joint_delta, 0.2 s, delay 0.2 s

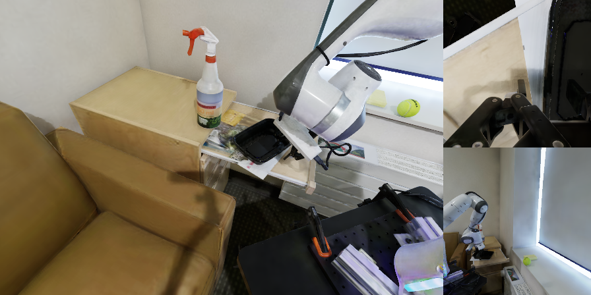R joints -39 48 45 -149 42 213 16, 441 36 -9, 31 13 -94, 87 35 33, 50. Camera 36 425 482, 67 -28 -69, -33 -94 7

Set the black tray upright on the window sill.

R499499501499501502502456
